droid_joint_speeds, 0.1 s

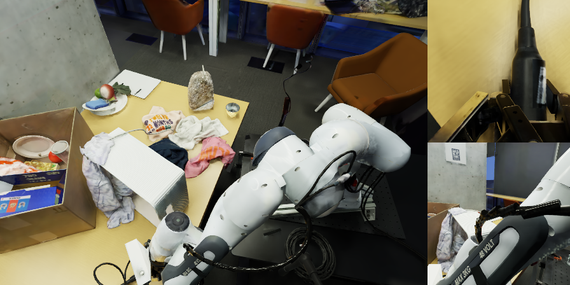R joints 48 60 -8 -90 60 174 124, 607 439 18, 34 31 -89, 68 -73 0, 42. Camera 344 528 980, 13 -59 -79, -98 -22 0

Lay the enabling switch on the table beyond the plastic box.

[0.01, -0.04, 0.00, -0.08, 0.01, 0.01, -0.03, 0.98]
